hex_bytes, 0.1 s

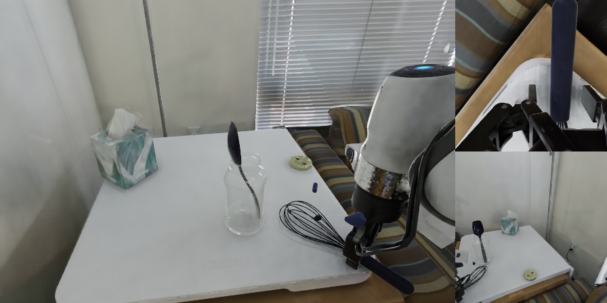R 241 434 342, 1 100 1, -70 1 -71, 53. Camera 453, -1 51 86, 100 2 0

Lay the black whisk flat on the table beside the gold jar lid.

800800800800800800DBB
